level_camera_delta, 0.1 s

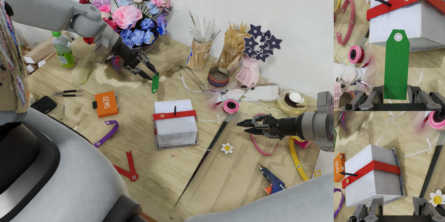R 238 672 429, -62 67 42, 71 70 -7, 41. L -50 701 675, 70 70 -14, -71 69 -13, 33. Camera 848, 0 81 59, 100 0 0

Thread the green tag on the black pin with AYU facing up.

R485497504501502505501 L507492493499501492493
